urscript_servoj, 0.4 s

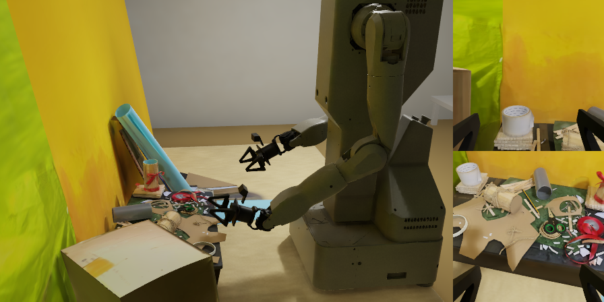R joints 31 -5 13 107 0 -11 -5, 411 -111 218, 90 15 -42, 16 -99 0, 89. L joints -3 3 -7 -58 1 -54 -7, 573 198 189, 94 0 33, -1 -100 0, 89. Torso joints -573. Base. Camera 683 1787 979, -10 -93 -34, -99 10 0
servoj([0.5439, -0.0905, 0.2239, 1.8751, 0.0029, -0.1856, -0.0823]) # right
rq_move(3) # right
servoj([-0.0443, 0.0486, -0.1216, -1.0082, 0.0130, -0.9456, -0.1184]) # left
rq_move(3) # left
set_torso([-0.573])
set_base([0.000, 0.000, 0.0000])

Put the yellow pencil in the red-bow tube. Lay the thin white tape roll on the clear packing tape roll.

set_base([0.020, -0.005, 0.0000])
